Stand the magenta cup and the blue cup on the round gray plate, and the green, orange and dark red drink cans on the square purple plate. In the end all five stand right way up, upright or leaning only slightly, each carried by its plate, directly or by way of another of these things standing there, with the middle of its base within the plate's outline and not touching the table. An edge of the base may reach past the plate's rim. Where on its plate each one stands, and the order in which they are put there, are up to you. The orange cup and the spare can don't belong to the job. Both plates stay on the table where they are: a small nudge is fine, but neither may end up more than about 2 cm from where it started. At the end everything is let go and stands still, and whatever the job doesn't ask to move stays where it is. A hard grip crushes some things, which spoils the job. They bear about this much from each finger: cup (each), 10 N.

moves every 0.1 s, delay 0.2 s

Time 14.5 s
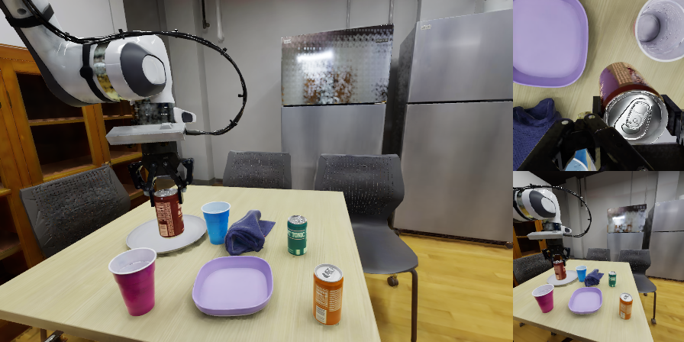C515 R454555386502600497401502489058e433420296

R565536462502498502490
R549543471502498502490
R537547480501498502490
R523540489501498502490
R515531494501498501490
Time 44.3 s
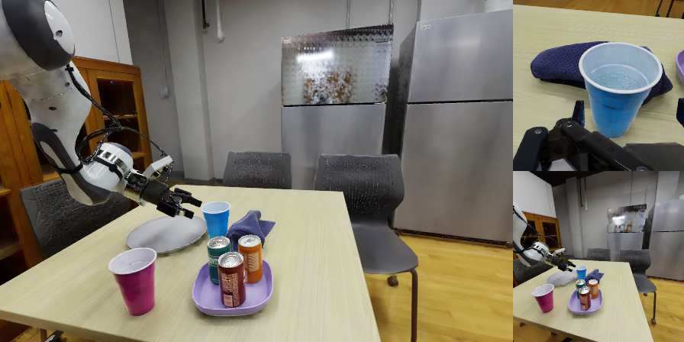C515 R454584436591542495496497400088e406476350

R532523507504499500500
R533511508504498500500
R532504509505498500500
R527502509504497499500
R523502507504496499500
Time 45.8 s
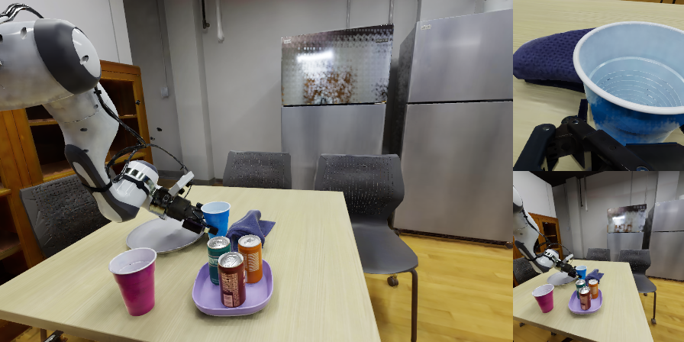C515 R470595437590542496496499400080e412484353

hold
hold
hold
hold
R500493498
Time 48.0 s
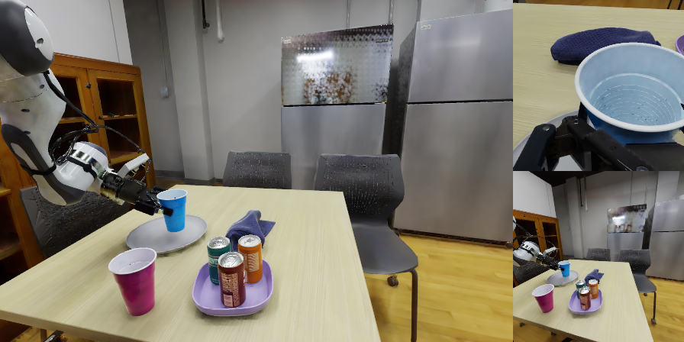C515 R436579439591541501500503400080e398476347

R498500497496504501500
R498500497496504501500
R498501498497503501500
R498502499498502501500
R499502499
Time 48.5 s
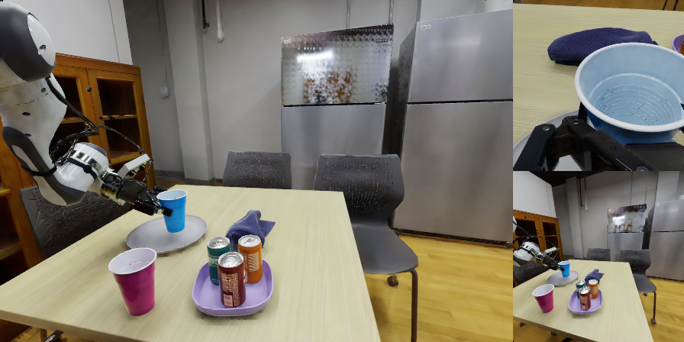C515 R435578439591541498497501400080e398478347

hold
hold
hold
hold
hold
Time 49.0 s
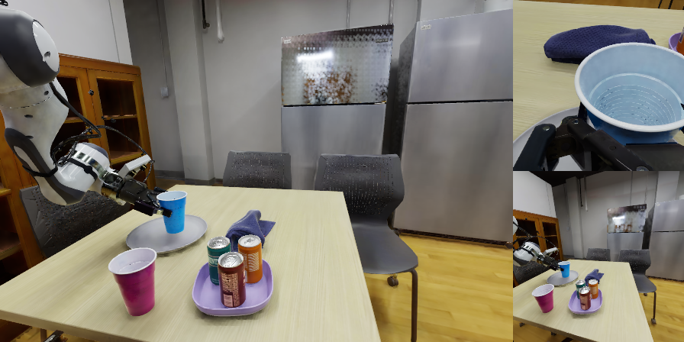C515 R435579439591542496496500400080e398481348

R501508502
R502516504
R503524505
R503530506
R501531504
R499530503
R497526503
R497522503
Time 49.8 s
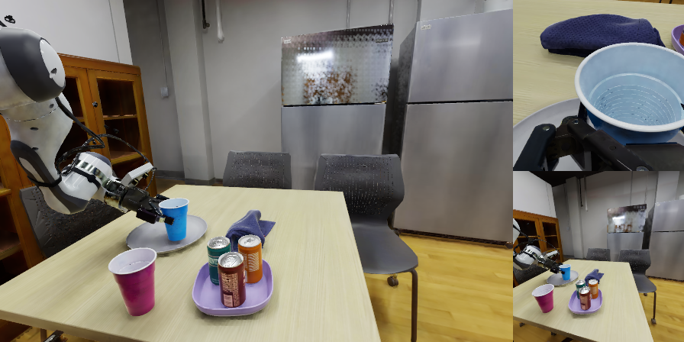C515 R436588439591541495496498400080e398486349

R497515504
R498509504
R499505504503500501500
R499503503503500501500
R499502503503500501508
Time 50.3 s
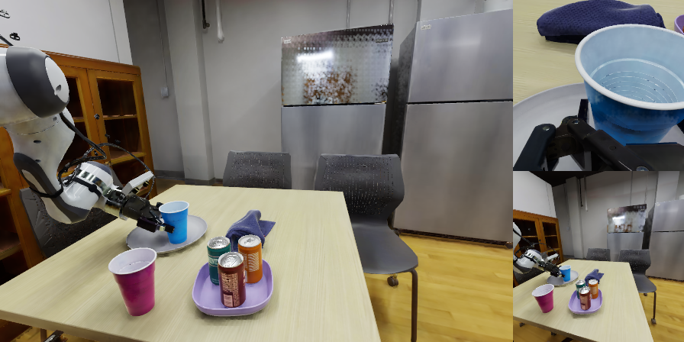C515 R435593439591541496496498400080e398491350

R499503502502500501508
R500502502502500501506
R500502502
R490502502
R479501502
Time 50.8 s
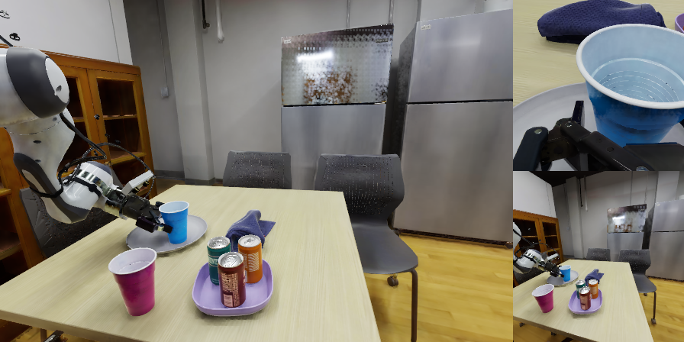C515 R435593439591541496496499400088e398492350

R466499503
R457496502
R456481501
R458468500
R470451489498500497500
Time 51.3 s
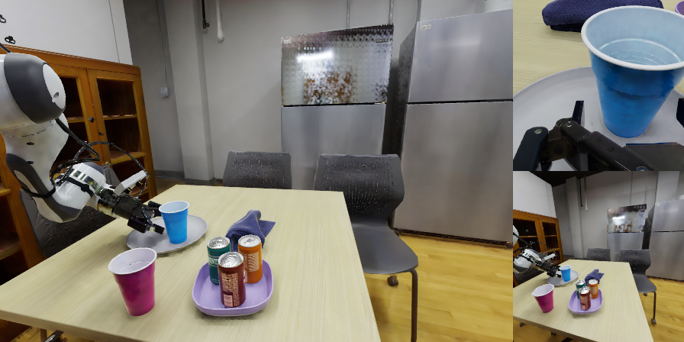C515 R425593440590544497496501400088e395492349

R482440477497500498500
R494440451497501499500
R502442426496501499500
R507456402497501499500
R509470386497500499500
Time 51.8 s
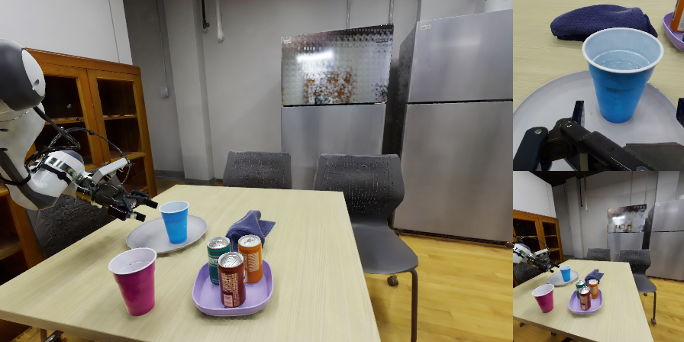C515 R416578436590543497496503400088e391482344

R513485374496499499500
R520496365495498498500
R524503366494498498500
R523503375496498499500
R518499398498498501500
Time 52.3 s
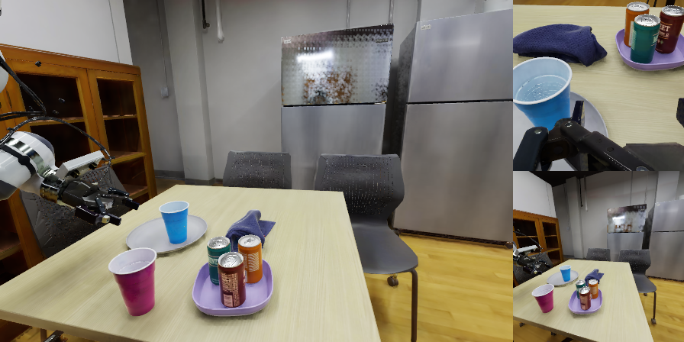C515 R415573402591541495494502400088e392457334

R513495418
R510492441
R508492457
R507491472
R506491483
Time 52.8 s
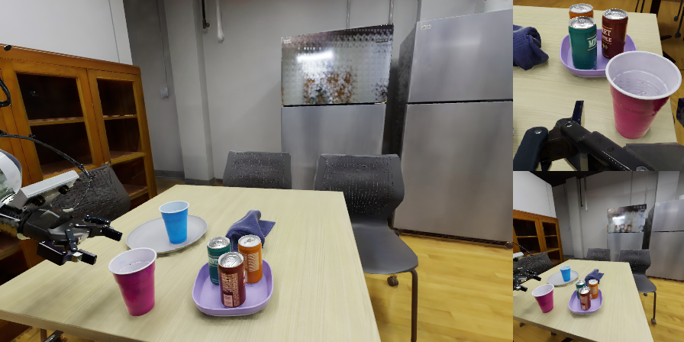C515 R419575375591541495495500400088e393446327

R505492489
R504492491
R503493492
R503493492
R503493493
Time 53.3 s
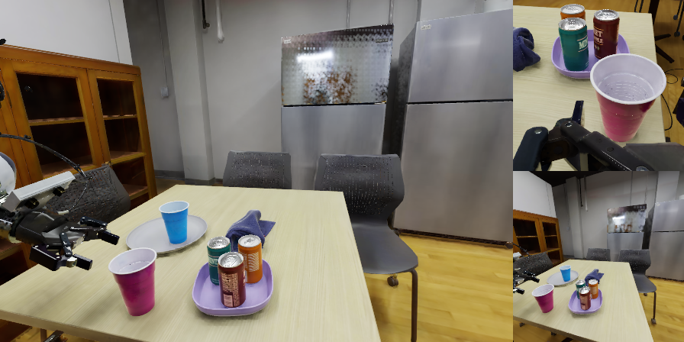C515 R419575372591541495495500400088e394443324

R502494495
R501496498
hold
hold
R501502502
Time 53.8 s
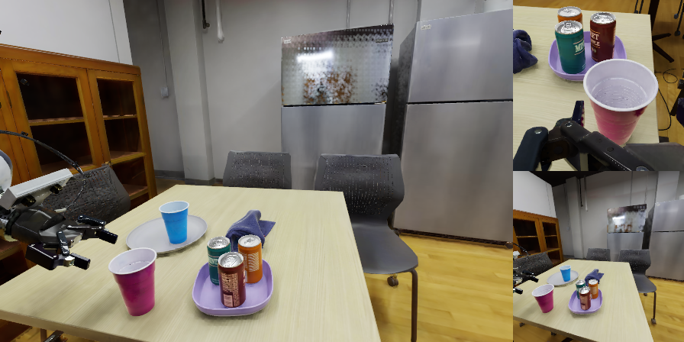C515 R420573370590542496496500400088e395441323

R501502502
R501502502
R500502502
R499502501
R499502501
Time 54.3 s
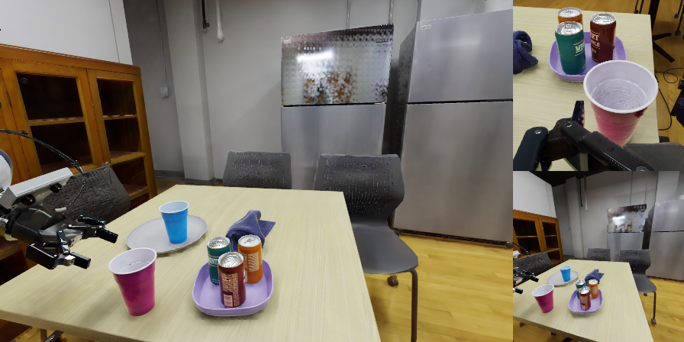C515 R420573370591542496496500400088e395441322

R499502501
R500502501
R500502501
R500502502
R500502502
R499501502
R499500502
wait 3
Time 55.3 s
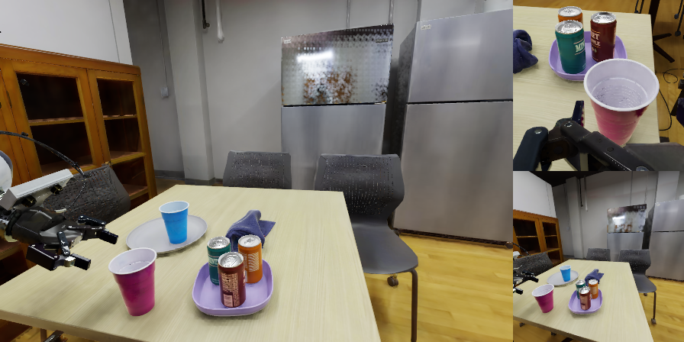C515 R420573370591542496496500400088e394442323

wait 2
R501511500
R501522501
R501541502
R501557504
R508557504
R516552504
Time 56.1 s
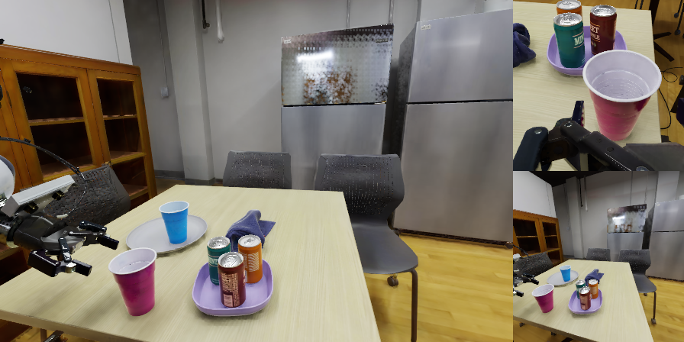C515 R420581370590543495495499400088e392446326

R525536504
R531521503
R532510502
R531503501
R526501499
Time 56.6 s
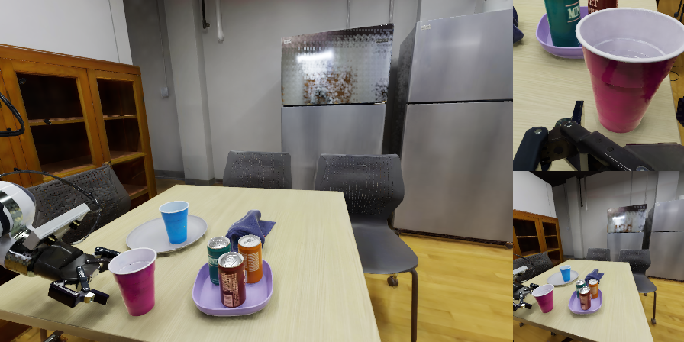C515 R428594370591540495495499400088e390456333

R522500497
R514499496
R508498496
R503497497502498502500
R501497498502498502500
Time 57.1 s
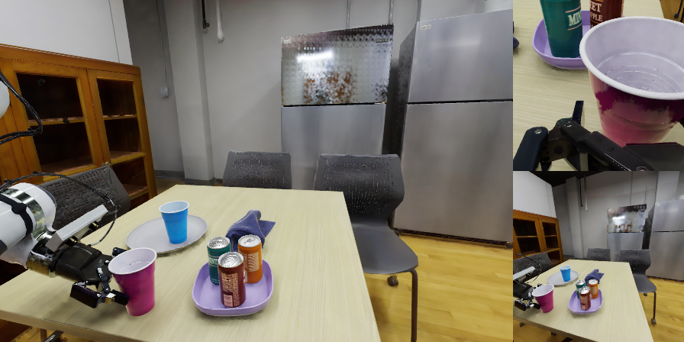C515 R436595370591540494494499400088e392456335

R501496498501498502492
R501496497501499502492
R500495497501499501495
R500496498
R500498499
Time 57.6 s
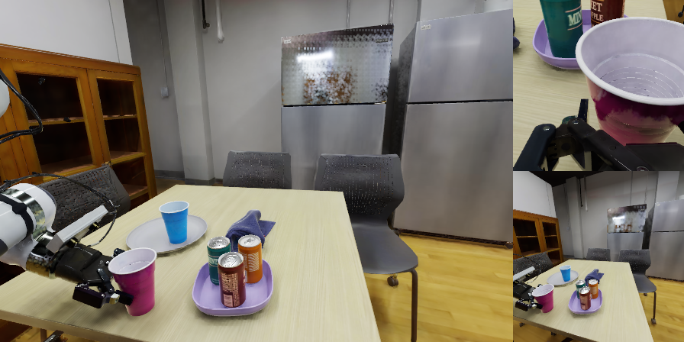C515 R436595370591541497496500400080e393455334

hold
hold
R499502500
R499502501
R499502501
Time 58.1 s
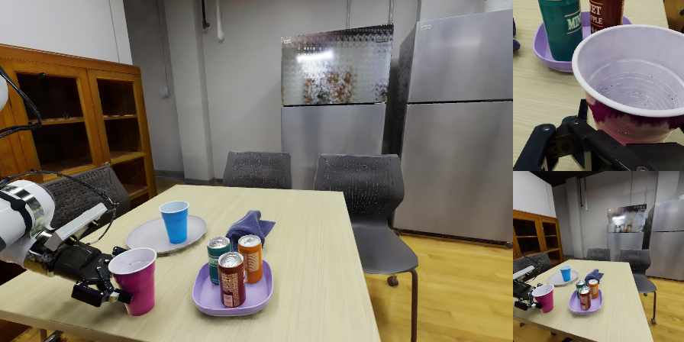C515 R436594370591542497497500400080e394453333

R500495499
R500487497
R500477497
R500468496
R500451497
R501437496499498499500
R501418496498497499500
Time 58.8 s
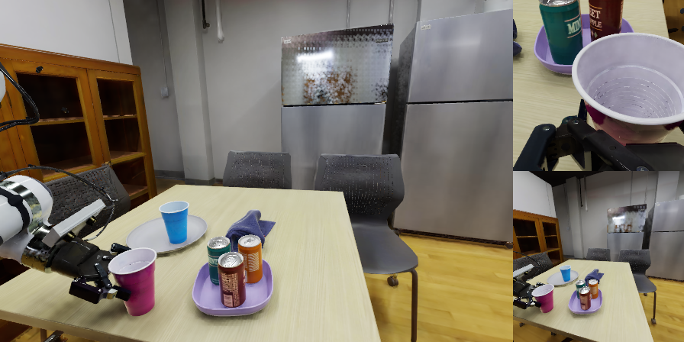C515 R436589370590543498496502400080e396448330

R501403496497496499500
R498399505497494500500
R494400514497493500500
R488419535498492500500
R482439554497492499500
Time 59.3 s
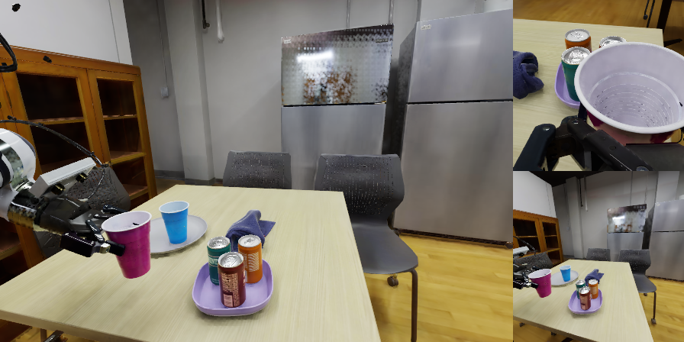C515 R435560373591542502501502400080e403433317

R478465572497492499500
R474484585496493497500
R473497593496494496500
R472505598496495496500
R471510601496495495500
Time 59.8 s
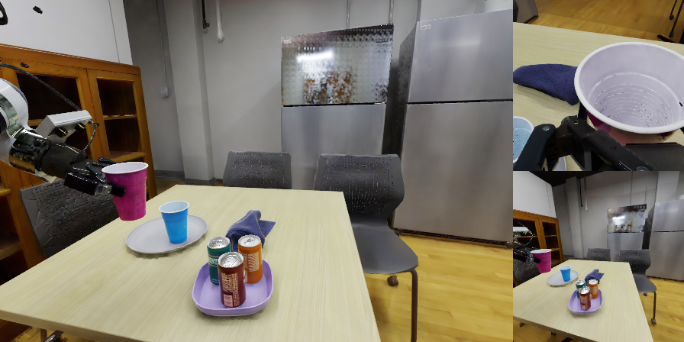C515 R427543397588545513513504401080e407429312

R470511602496495495500
R470513603496495495500
R469515602496495496500
R472531592496495496500
R475546581497495495500
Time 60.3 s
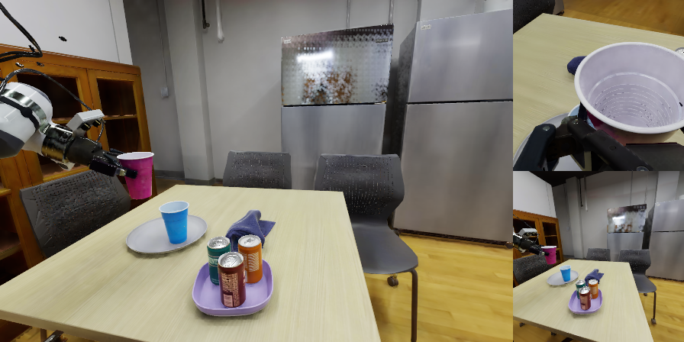C515 R417544431587545521522504402080e400445328

R481568559497495495500
R486584541497495495500
R489583526497495496500
R492575518498495497500
R493555513500496498500
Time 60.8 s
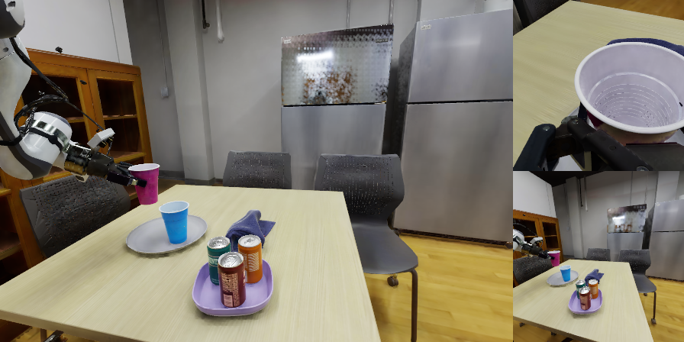C515 R412564450587543525527501404080e395466341

R493538511501497499500
R494521510
R494510509
R494506507
R495505506
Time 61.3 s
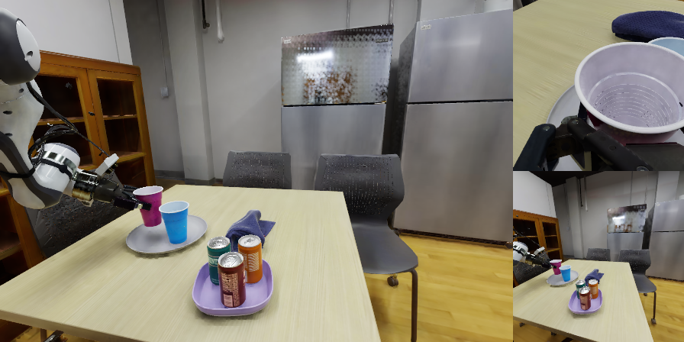C515 R411578452586543527530500405080e393478345

R496506504
R497505502
R497504500
R498501499
R499499499
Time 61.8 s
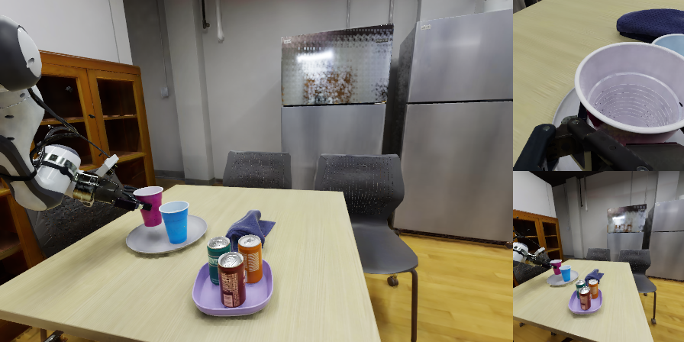C515 R410579454586542528531501405080e392480346

R500498498
R501498498
R501499497
R501499497
R501499497
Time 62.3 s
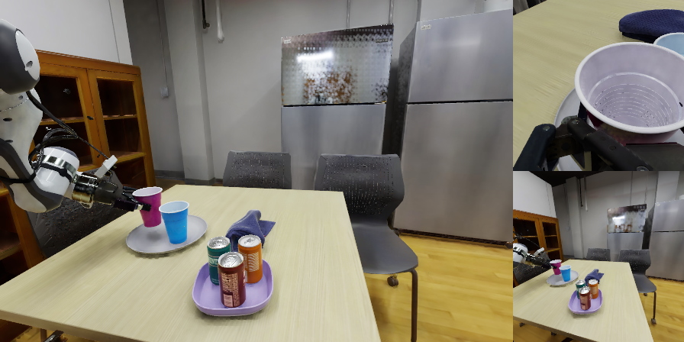C515 R410579454586541529532501405080e392481345

R501499497
R501499498
R501498498
R501498498
R500507500
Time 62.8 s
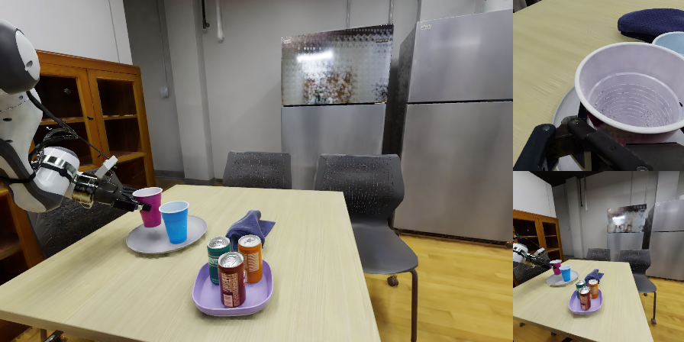C515 R410580453586542528531500405080e392482346

R499516501
R498523501
R498530503
R498533503
R498534504
R498531504
R498528505
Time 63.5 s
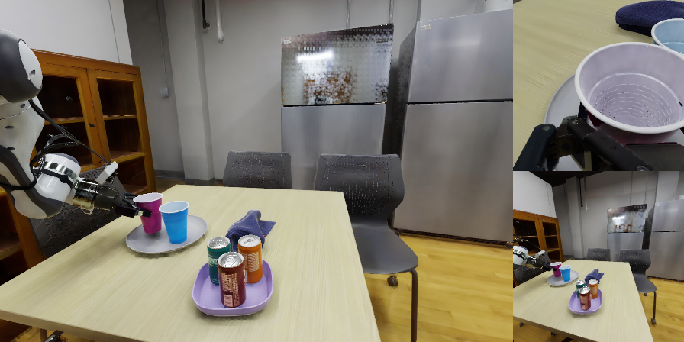C515 R410586452586542527531498405080e391486346

R498521505
R498515506
R498510506
R499508505
R499507504502501501508
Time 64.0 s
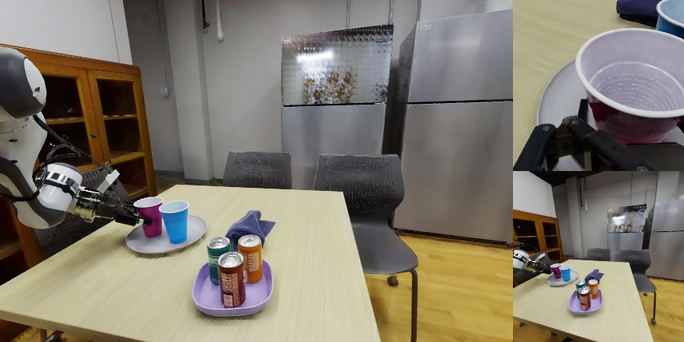C515 R410592452587542528531498405080e391491347

R500508504502501500508
R500507503502501500505
R500505502
R492502498
R482499495
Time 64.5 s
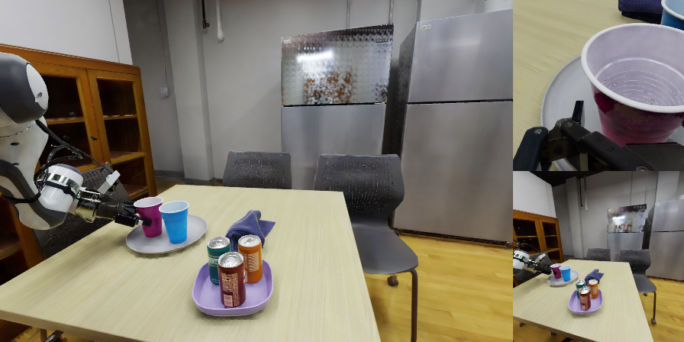C515 R409593453586542528531499405088e391493347

R470495490
R461492485
R458483483
R459474483
R467457485
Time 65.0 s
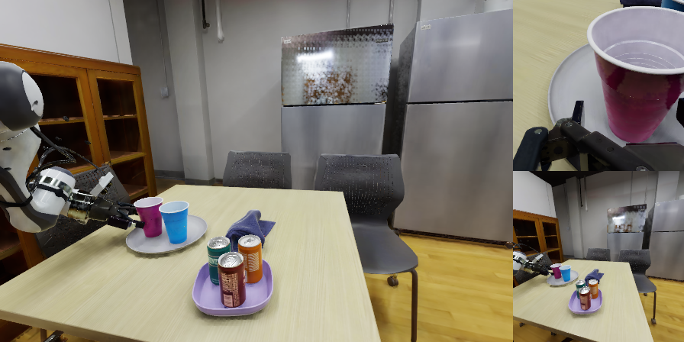C515 R400593452586543529531501405088e388494345

R474442487
R482436488
R487436487497501500500
R493449485496500500500
R496462483495500499500
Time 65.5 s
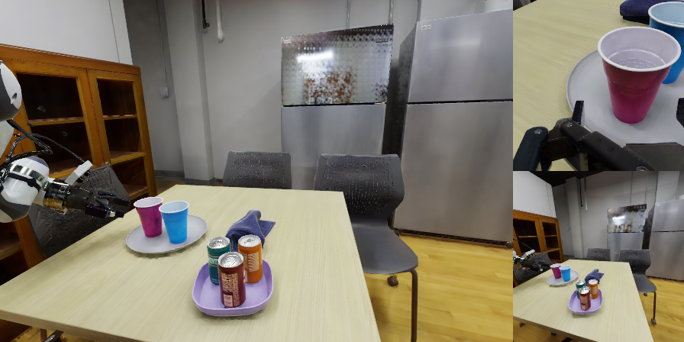C515 R389578451586541529530504405088e384490342

R500476482495500499500
R502486483495500498500
R502491484496500498500
R502492485496500498500
R501491486496499498500
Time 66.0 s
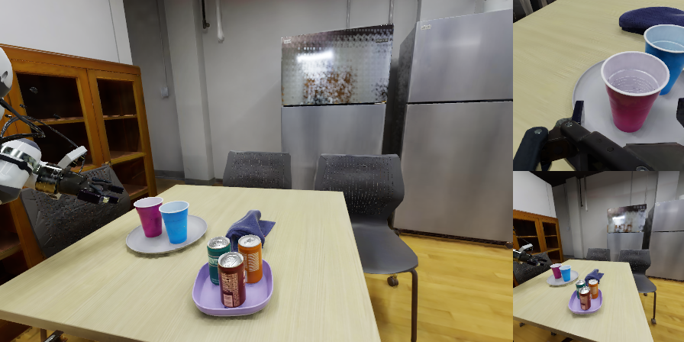C515 R388571450586542529530503405088e383483341

R501490487496499499500
R501490488497499499500
R502493489
R504498491
R504502494
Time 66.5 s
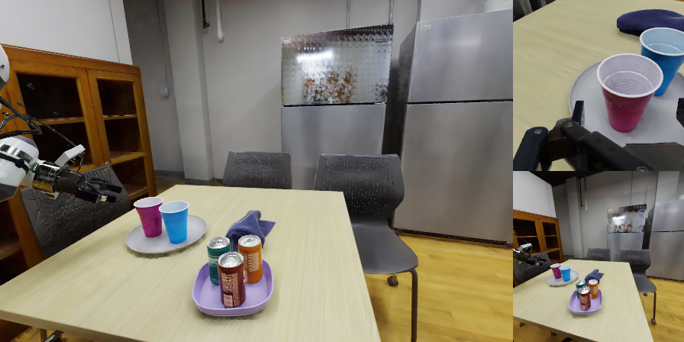C515 R387568448586542528530502405088e383480340

R504505498
R502505501
R500503504
R499501505
R499501506
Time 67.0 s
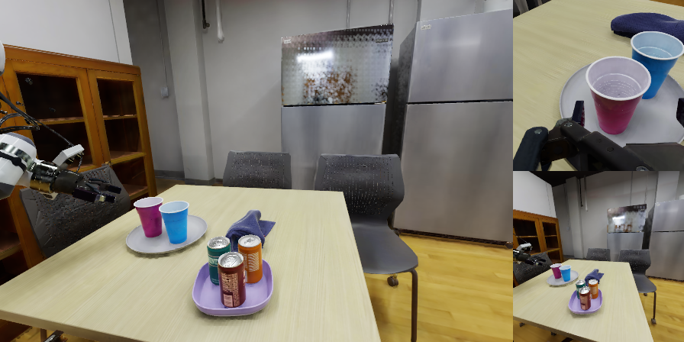C515 R388568445587542527530499405088e384477340

R499501506
R499501506
R498501506
R499501505
R499502504
R499503503
R500504502
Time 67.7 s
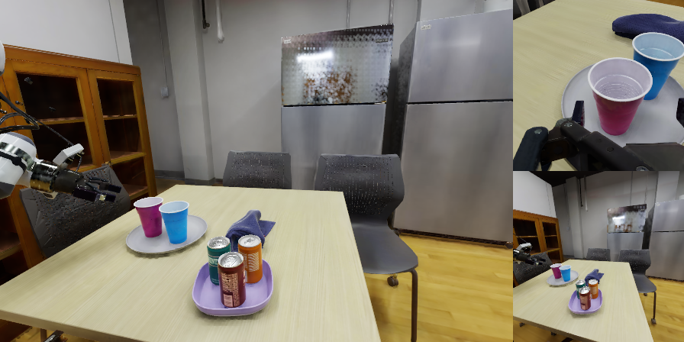C515 R388567446586542528531500405088e384477340

R500504502
R500503501
hold
hold
hold
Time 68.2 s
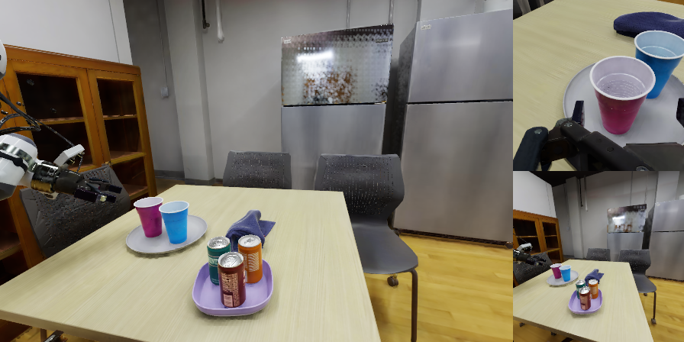C515 R388569447586542528531500405088e384478340

hold
hold
hold
hold
hold
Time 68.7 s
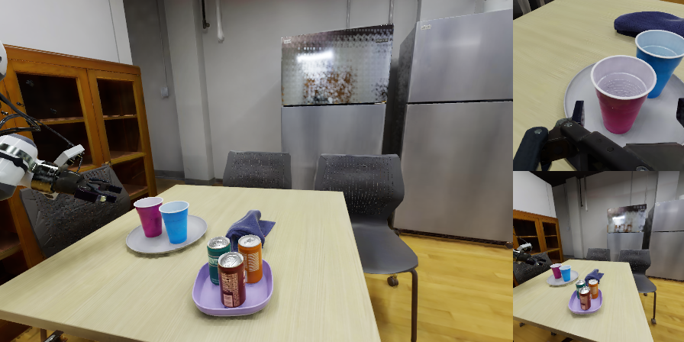C515 R388569447586542528531500405088e384478340

hold
hold
hold
hold
hold
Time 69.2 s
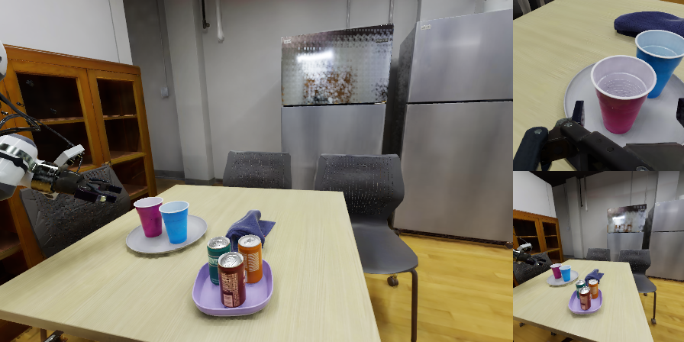C515 R388569447586542528531500405088e384478340

hold
hold
hold
hold
hold
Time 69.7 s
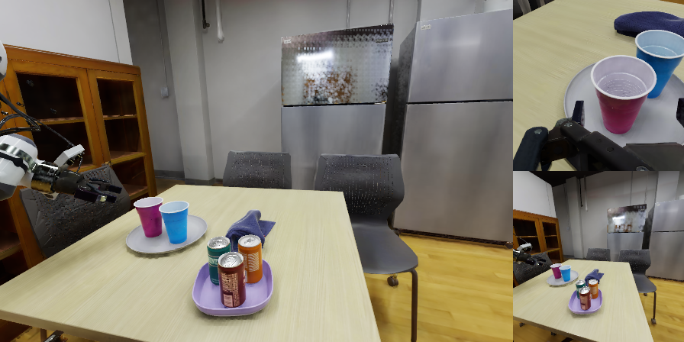C515 R388569447586542528531500405088e384478340

done
